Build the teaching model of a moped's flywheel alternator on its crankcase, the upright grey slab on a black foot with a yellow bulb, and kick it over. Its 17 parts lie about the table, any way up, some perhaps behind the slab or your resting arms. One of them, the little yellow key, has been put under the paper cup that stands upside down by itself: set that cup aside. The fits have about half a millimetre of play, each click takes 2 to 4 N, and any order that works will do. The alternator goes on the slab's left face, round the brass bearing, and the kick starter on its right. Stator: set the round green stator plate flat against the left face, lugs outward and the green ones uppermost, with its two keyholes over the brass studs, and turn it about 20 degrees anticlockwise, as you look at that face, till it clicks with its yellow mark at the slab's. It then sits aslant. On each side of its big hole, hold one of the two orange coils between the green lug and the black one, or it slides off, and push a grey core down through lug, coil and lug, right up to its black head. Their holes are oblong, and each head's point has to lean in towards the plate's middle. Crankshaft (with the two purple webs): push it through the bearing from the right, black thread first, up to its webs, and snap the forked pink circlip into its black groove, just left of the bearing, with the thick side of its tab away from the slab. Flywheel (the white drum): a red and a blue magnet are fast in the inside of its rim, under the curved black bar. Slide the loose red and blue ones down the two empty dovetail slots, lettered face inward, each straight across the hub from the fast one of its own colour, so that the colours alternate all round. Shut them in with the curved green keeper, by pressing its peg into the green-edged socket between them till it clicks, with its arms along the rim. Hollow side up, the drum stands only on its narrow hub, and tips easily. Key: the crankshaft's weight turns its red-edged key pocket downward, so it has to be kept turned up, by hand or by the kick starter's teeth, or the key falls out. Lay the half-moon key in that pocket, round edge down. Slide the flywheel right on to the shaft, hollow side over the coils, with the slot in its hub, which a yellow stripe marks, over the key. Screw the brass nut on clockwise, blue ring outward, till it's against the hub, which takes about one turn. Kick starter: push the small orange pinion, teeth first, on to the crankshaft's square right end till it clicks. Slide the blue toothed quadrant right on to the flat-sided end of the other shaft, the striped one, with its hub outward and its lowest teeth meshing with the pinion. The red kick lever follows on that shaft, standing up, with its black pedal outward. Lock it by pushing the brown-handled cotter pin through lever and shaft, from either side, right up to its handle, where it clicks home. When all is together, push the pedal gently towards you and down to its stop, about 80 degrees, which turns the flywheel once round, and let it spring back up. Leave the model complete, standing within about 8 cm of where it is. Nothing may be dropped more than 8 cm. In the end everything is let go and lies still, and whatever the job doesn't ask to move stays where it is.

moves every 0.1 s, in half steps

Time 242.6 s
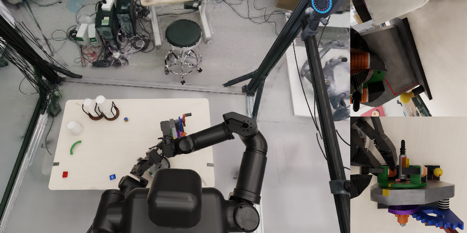C567 R490788329497597525599499515012e570696316 L489804338568526568446455571024e415763219

R500504504
R500504502
R500506502
R500506504
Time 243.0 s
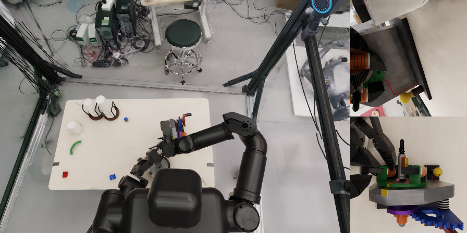C567 R490788329497597525599499515012e570696316 L489804338568526568446455571024e415763219

R500506504
R498506504
R498506504
R498508506
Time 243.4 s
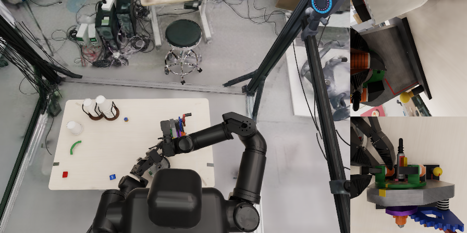C567 R490790330497597525599499515012e570697316 L488804338568526568446454571024e415763219

R498510506
R498512506
R498512506
R498508506
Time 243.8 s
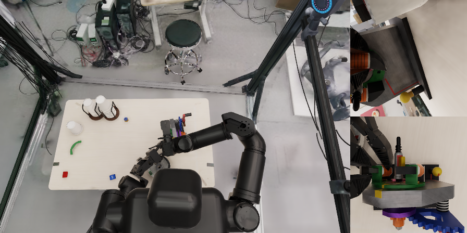C567 R489792331497597525599499515012e569698316 L488804338568526568446454571024e415763219

R498506504e504516498
Re506516498
hold
hold
